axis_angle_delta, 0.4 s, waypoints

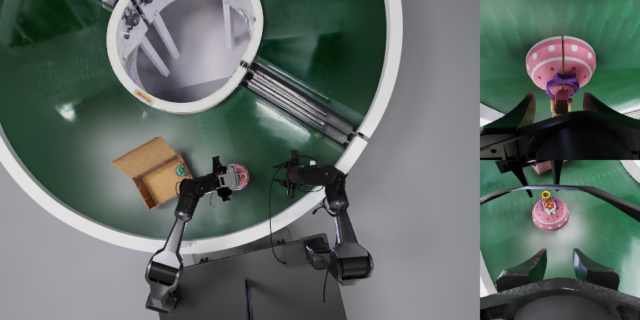R 341 -216 125, 23 63 -74, 94 -34 -1, 37. L 361 -49 79, 1 -58 -81, 100 -4 4, 53. Camera 380 -85 1189, 4 -2 -100, -26 -97 1

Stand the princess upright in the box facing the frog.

right position: 0.0 0.0 0.0; gripper: 3.8
left position: 0.4 -1.7 -0.8; rotation: 0.30 -0.95 0.09 0.8; gripper: 5.2
